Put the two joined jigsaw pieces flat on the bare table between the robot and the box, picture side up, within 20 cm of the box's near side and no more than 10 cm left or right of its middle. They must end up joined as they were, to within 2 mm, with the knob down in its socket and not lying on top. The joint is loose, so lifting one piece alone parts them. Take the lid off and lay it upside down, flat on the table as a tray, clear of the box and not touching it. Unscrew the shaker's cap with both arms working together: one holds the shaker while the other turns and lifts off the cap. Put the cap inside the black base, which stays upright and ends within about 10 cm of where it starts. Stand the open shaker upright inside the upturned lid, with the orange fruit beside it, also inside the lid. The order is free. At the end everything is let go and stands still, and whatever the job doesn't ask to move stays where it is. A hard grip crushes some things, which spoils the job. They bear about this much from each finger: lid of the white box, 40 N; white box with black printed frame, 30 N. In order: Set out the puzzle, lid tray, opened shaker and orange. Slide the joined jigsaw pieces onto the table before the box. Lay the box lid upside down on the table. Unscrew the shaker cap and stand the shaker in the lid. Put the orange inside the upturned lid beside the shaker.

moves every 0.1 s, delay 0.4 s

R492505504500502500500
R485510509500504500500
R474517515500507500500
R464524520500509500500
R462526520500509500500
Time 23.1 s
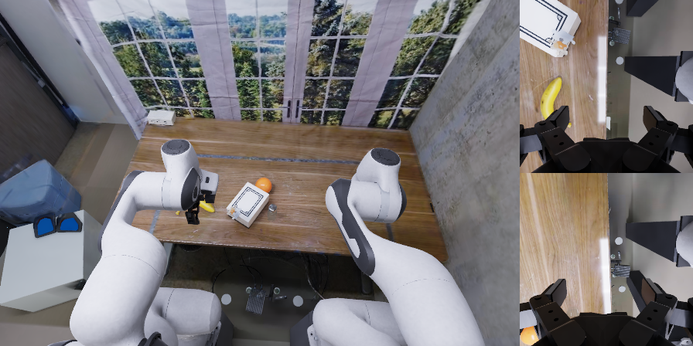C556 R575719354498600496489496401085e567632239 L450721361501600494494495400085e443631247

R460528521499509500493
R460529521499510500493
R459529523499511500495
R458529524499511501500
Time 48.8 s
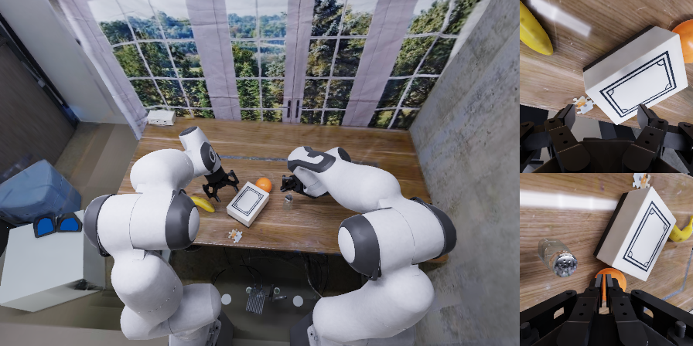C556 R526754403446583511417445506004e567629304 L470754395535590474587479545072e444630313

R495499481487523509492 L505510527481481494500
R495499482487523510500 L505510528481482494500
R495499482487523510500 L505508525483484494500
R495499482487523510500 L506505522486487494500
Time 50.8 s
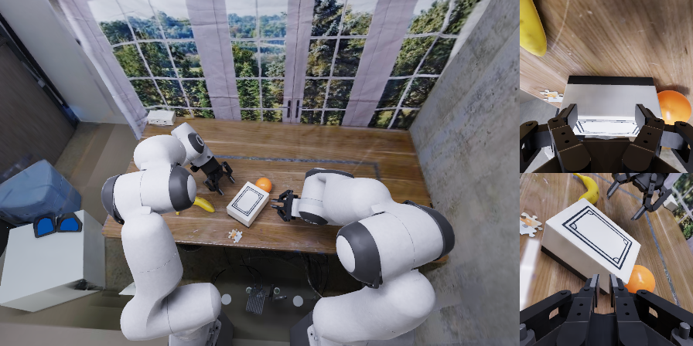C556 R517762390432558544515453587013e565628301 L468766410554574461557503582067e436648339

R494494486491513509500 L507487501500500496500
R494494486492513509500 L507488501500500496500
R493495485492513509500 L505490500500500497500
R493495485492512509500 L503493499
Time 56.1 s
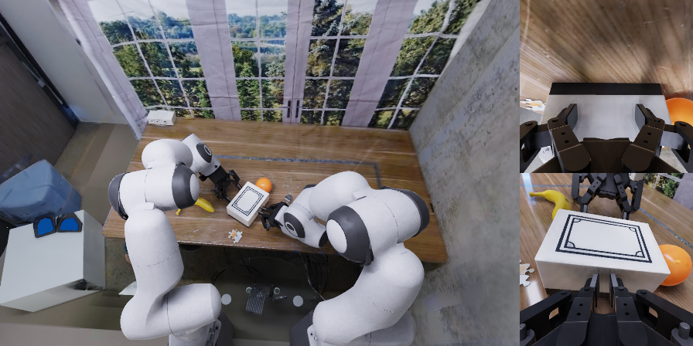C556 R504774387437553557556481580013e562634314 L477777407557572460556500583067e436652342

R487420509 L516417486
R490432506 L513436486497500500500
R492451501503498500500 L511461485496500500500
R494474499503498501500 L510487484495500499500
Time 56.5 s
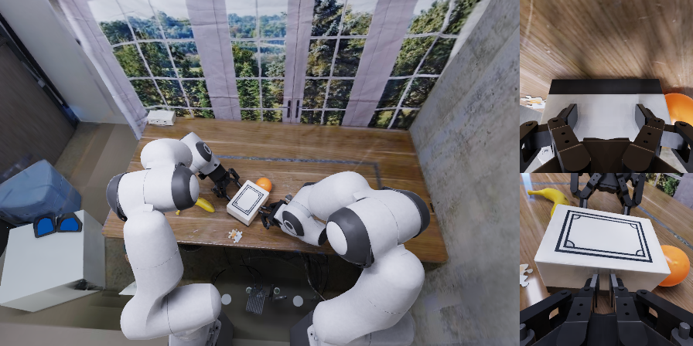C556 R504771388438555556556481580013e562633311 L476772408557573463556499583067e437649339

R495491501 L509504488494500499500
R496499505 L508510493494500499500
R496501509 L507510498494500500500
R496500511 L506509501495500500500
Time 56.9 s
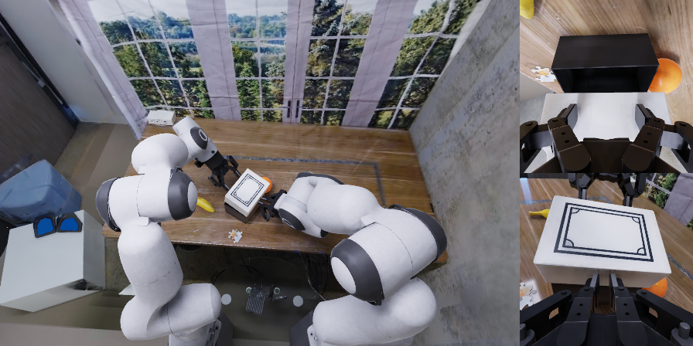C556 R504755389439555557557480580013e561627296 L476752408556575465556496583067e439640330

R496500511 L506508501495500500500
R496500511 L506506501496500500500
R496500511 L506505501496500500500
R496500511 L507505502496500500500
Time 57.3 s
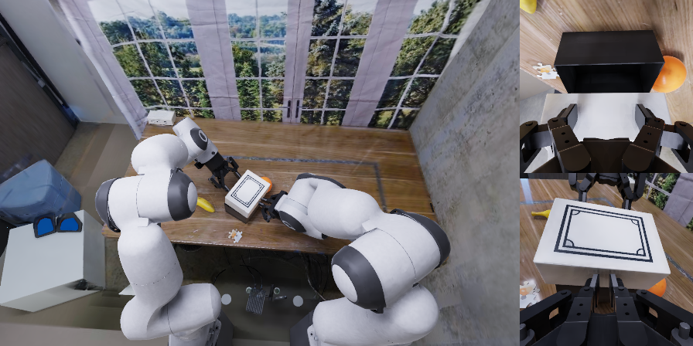C556 R505754387440555557557479580013e560626293 L477753407557574464556497583067e439640330

R496500511 L507505501496500500500
R497500511 L507505501496501500500
R497501511 L508505501496501500500
R498501509 L508505500496501500500
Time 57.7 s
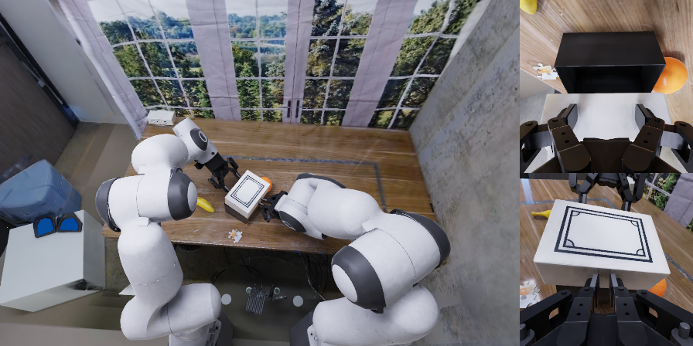C556 R505754387439555557556479580013e560626293 L476753407557574464556498583067e439640330

R498501508 L509505499496501500500
R498500507 L509505498496501500500
R499499507 L509506498496501500500
R499499507 L509506498496501500500
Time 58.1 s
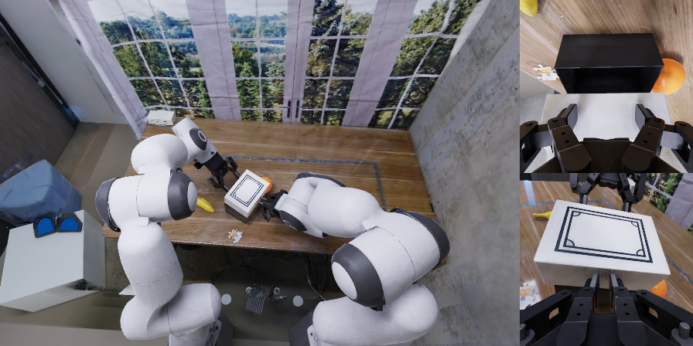C556 R504754388438554557555479581013e560627294 L476753408557574464555498583067e438640330

R499499507 L510505498496501500500
R499499507 L510506498496501500500
R499499507 L510506498496501500500
R499499507 L510506498496501500500
R499499506 L510506498495501500500
R499499506 L510506497495501500500
R499499505 L510506497495501499500
R499499505 L510506497496501499500
R499499505 L510506497496501499500
R499499505 L510505497496502500500
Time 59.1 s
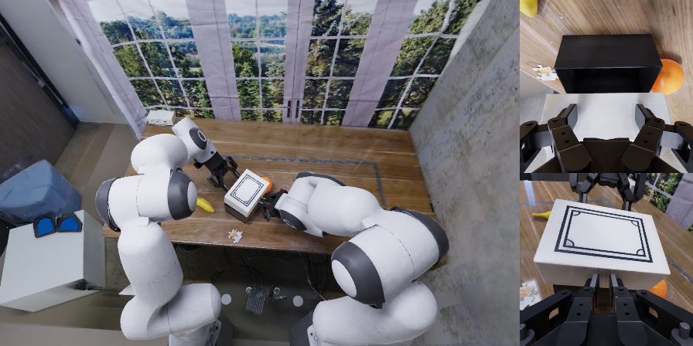C556 R504754389438554556555479581013e561627295 L476753408557574465555497583067e438641330

R498499505 L510505497496502500500
R499499505 L510506497496502500500
R499499504 L510506496496502500500
R499499504 L510506496495502500500
R499499504 L510506496495502500500
R499499504 L510506496495502500500
R499499504 L510506496495502500500
R499499504 L510506496495502500500
R499499504 L510506496495502500500
R499499504 L510506496495502500500
R499499504 L510506496495502500500
R499499504 L510506495495502500500
R499494504505499499500 L510502495498502496500
R499490504509499498500 L511498495501502491500
R502483504517497496500 L513492495505502485500
R504477502523497494500 L515486492508502480500
R508473499526495493500 L519482488510502478500
R511470496528494493500 L523479485512503477500
R516469494529493493500 L527477482513503477500
R519470493529493492500 L530476481513503478500
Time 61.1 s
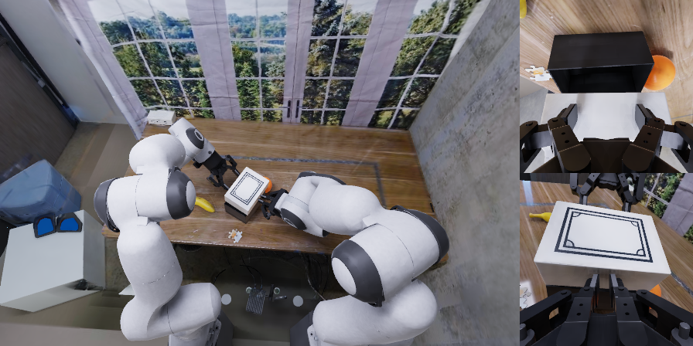C556 R504753391438551559553473580013e561627295 L476752410563571468554489583067e437640330

R521472492528492492500 L532477479513504479500
R522473491528490492500 L533479478513504479500
R524474491527488492500 L534481478514504480500
R525476491527488492500 L535482478514504481500
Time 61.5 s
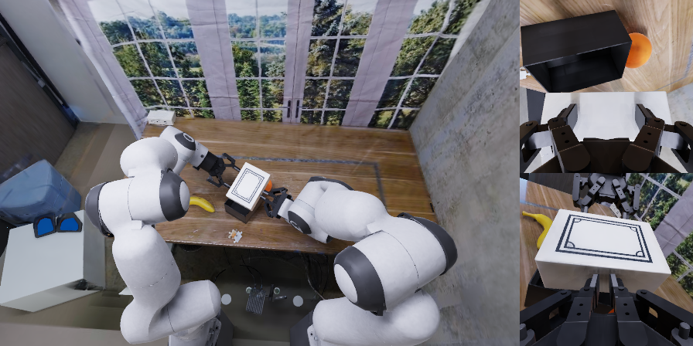C556 R507746393435539566546451574013e562626291 L478746410578558479548465580067e435639327

R526478491527487492500 L536484478515504482500
R526479491526487492500 L537485478516504483500
R527481492526486492500 L537487477516504484500
R527483492525486493500 L537488477516504485500
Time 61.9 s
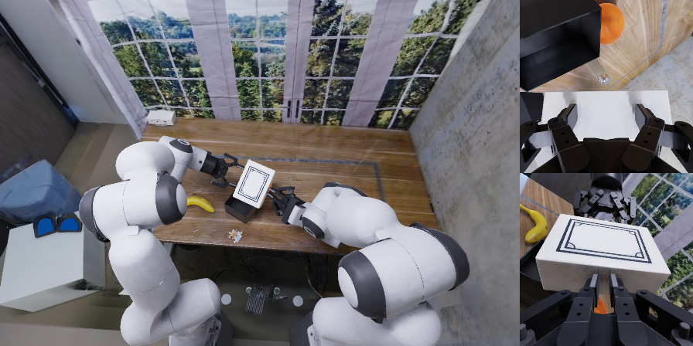C556 R513740393432527568537433564013e563625287 L484740409588546486540446574067e434637324

R527487493525486493500 L537490477517504486500
R528490495524486494500 L537491478518504487500
R528493498524485494500 L537493479518504488500
R528495501524485494500 L537493480518504489500
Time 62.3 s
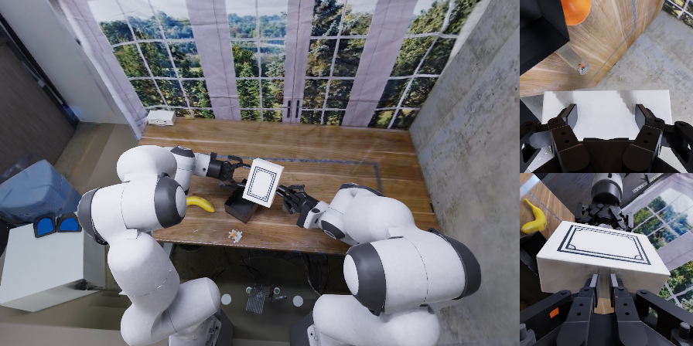C556 R522734392422514562523415548013e567625287 L493735406595529493527426561067e435635322

R528498502524484494500 L538495481519503490500
R528499502524484494500 L539496482519503490500
R527501502523484495500 L539498482520503491500
R527502502523483495500 L540499483520503492500
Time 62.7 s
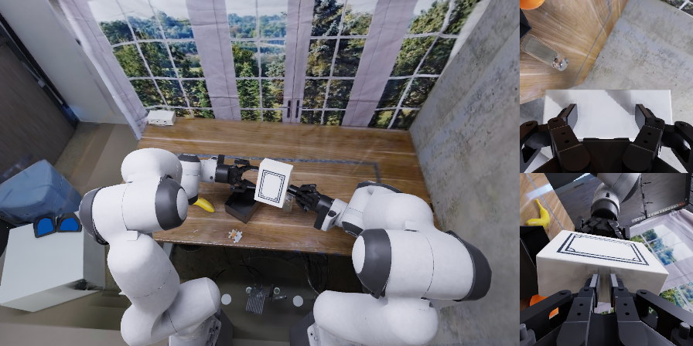C556 R532729389414506551512405530013e572626291 L502732402599516496516413546067e436635321

R527503501524483495500 L541501484520503493500
R527504501524483496500 L541502486520503494500
R528507501524483496500 L541504488520503495500
R527508501524483496500 L541506490520502496500
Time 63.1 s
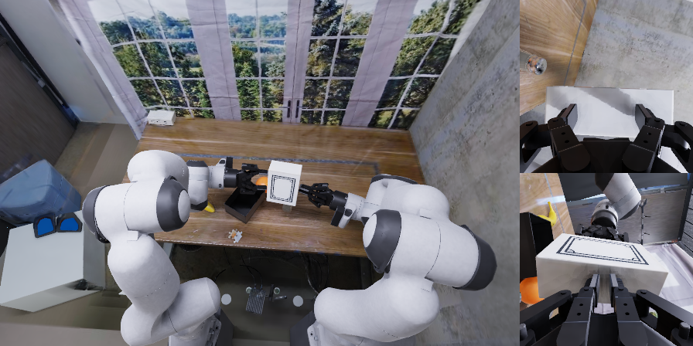C556 R543727389407502537502401510013e579628299 L512730398600507498507404527067e437635321

R528510501524483496500 L541509492521502497500
R528511501524482496500 L542510493521502498500
R529513501524482496500 L542512493521502499500
R529513501525483497500 L542513493521501499500
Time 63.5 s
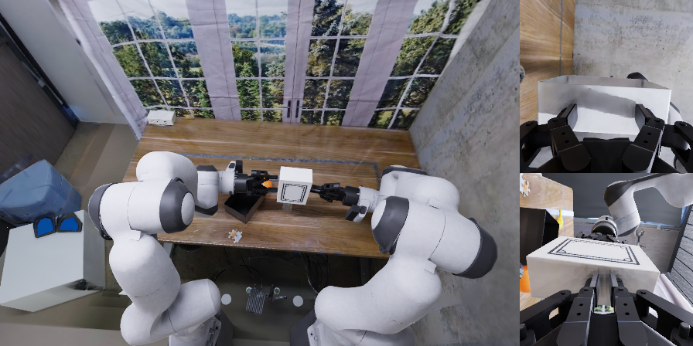C556 R553727389402500520497401489013e586633307 L522729393600502497502400506067e440635322

R529514502525483497500 L542514493521501501500
R529515502525483498500 L541515493521501501500
R528516502525483498500 L541517493521502503500
R528517502526483498500 L540518493521502504500
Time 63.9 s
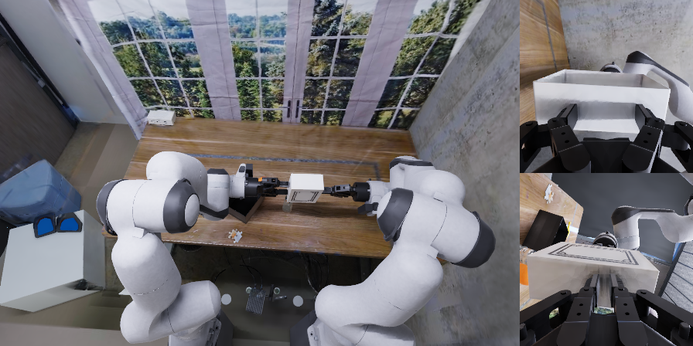C556 R561728388400503505496405470013e592637313 L531730390600500496500401487067e442635323

R527518502526484498500 L540519494521501505500
R527518502526484499500 L540519495521501505500
R526519502527484499500 L540521496521501506500
R525520502527484499500 L539522496522501507500
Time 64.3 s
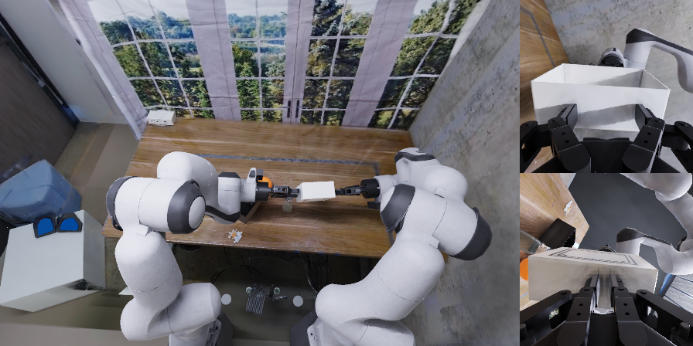C556 R573732387401509488498415447013e598644320 L542734386600503496502407463067e446636325

R524521503527485499500 L538524498522501508500
R524522503528486500500 L538525499522501509500
R523523503528487500500 L537527500521501510500
R522525503529487500500 L536528500521500511500
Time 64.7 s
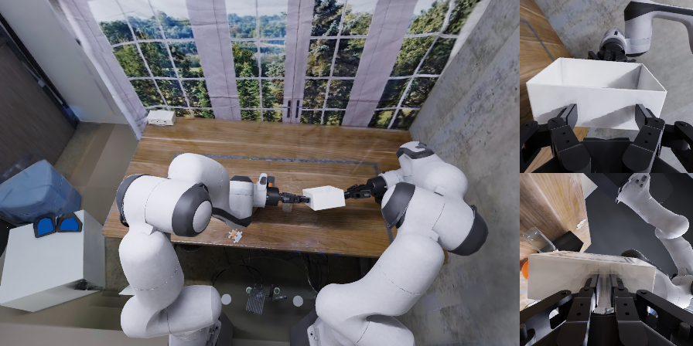C556 R582738386405518475504429430013e602649324 L551740382599511497507418443067e450637325

R520528504530488499500 L534530501521500512500
R519530504530489499500 L532532501521500513500
R516532504531490499500 L530533501521500514500
R515533503531491499500 L529535502521500514500
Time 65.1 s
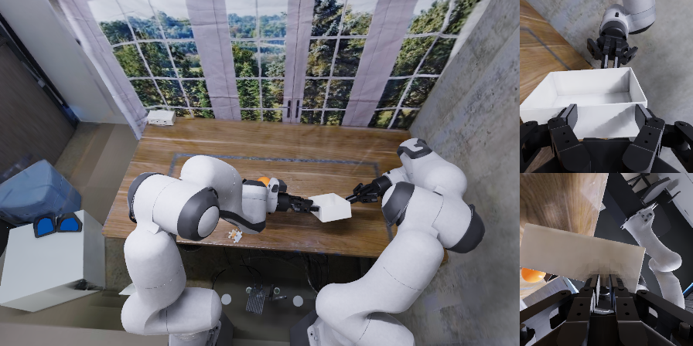C556 R591744385410528468514447416013e604653326 L559746379598521500514434426067e455637325

R512534503531493499500 L527537502520501515500
R509534501531494499500 L525538503520501516500
R505534499531495499500 L522540505520500517500
R503534497531496499500 L519541506520500517500
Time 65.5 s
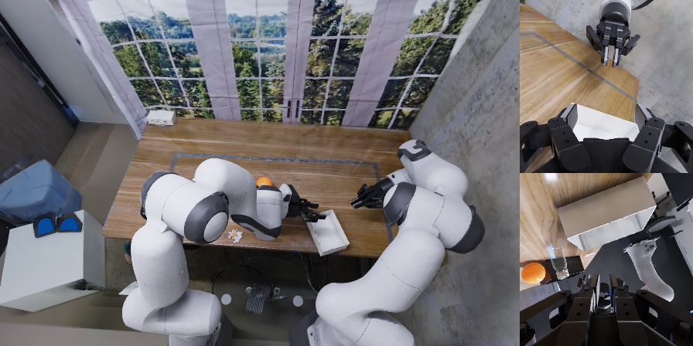C556 R598752385414539467522470407013e606655327 L566754377594534507523455413067e461638325

R499530496529497499500 L516539507519500516500
R496526497527499500500 L513537508517501515500
R492520499520500500500 L511534509511501510500
R490515501514501500500 L509530510506500506500
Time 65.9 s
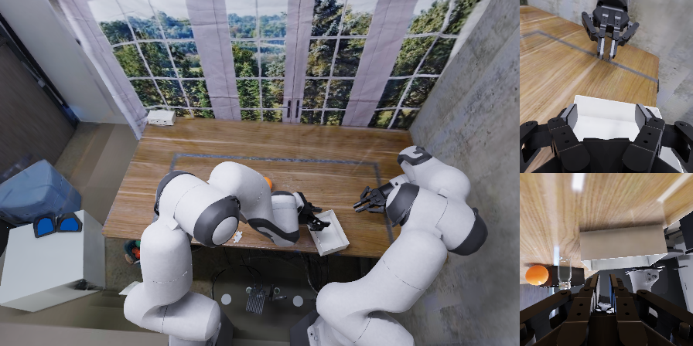C556 R603763385417549474527495404013e607655326 L570763375587547516528479406067e467641326

R489510502510501500500 L508526510503500503500
R490508504508501501500 L506524510
R491508505507502501500 L507521509
R492510506506502501500 L507522507
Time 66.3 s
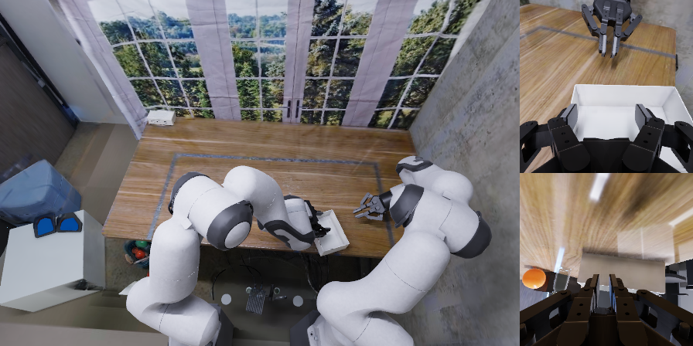C556 R605773383418554482529513405013e609655325 L572771374581554523529498404067e474644326

R492509506506502501500 L508522506
R493510506506502501500 L507525505
R493510507506502501500 L506528505
R494509507506502501500 L506529504
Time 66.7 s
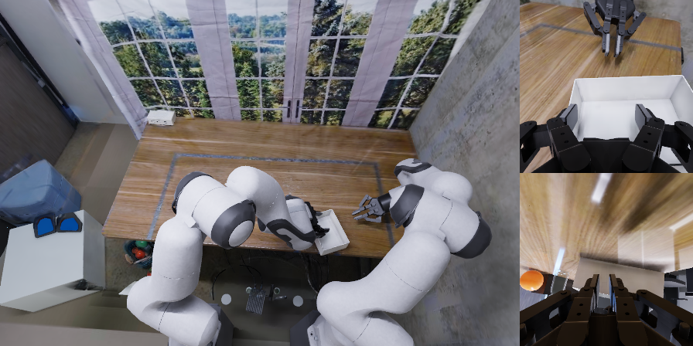C556 R605775383418555483530515406013e609656325 L572774375580555525529501404067e475645327

R494507508506502502500 L506529503
R494504508506502502500 L505528502497499502500
R494503508506502502500 L504527501497499502500
R494502509506502501500 L503527501497500502500
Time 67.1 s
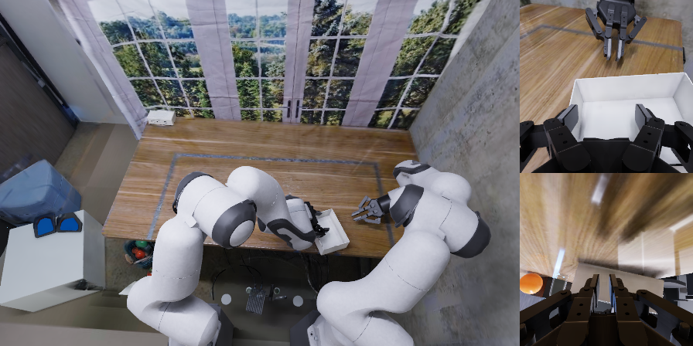C556 R605778382418555483530515406013e610657326 L572774376580554525529502404067e476646327

R494501509506501501500 L503527501497500502500
R494501509506501501500 L502526501498500502500
R494501509506501501500 L502526501498500502500
R494501509506501501500 L502526501498500502500
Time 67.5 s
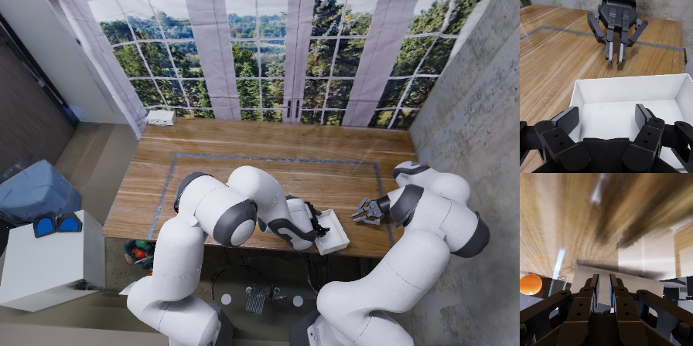C556 R605779382418555483530515406013e610657326 L573775376581554525529501404067e476646328

R494501509506502501500 L502526501497500502500
R495501507505502501500 L502526501497500502500
R496501503503501501500 L502526501497500502500
R497501501 L502526501497500502500
R497501500 L502526501497500502500
R497501500 L502526501497500502500
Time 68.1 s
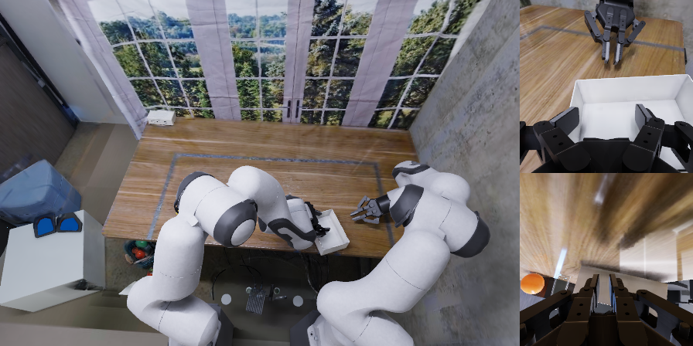C556 R604779384418555485529518406013e610657326 L573775376581554525529502404067e476646328

R497501500 L502526500497500502500
R497501500 L502526500497500502500
R497501500 L502526500497500502500
R498501500 L502526500497500502500
L502526500497500502500
L502526500497500502500
L500500500500500500500
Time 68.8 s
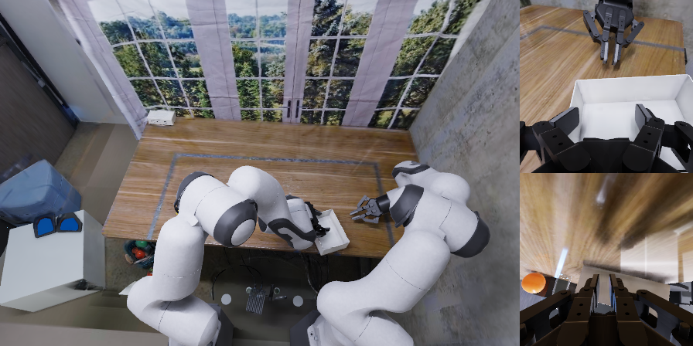C556 R604779384418555485529519406013e610657326 L573775376581553525529502404067e476647328

R500500500
hold
hold
L501502501
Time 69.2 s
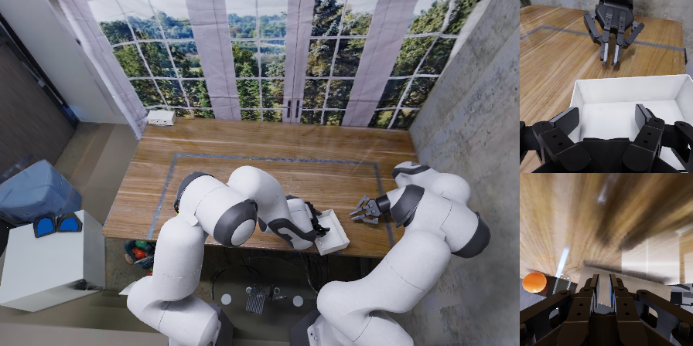C556 R604779384417555486529520406013e610657326 L573775376581553525529502404067e476646328

L502503501
L502504501
L502504501
R497499495 L501495500
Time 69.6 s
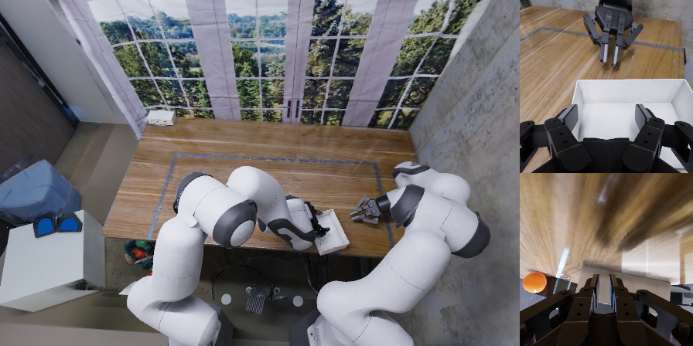C556 R604779384417555486529520406013e610657326 L573774376581553525529502404067e476646328

R495499491 L500486499
R492498487 L495481495
R491496484 L489477491
R490494483 L478480482
R490492482 L469483476498500501500
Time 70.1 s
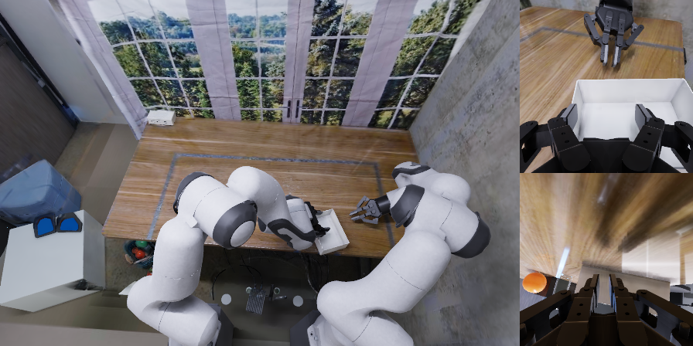C556 R603779384417554487529520406013e610657326 L573774376581553526529502404067e476645327

R490491482 L462487471
R490490482 L458487470498500500500
R493491487 L469488477
R493491488 L474491479
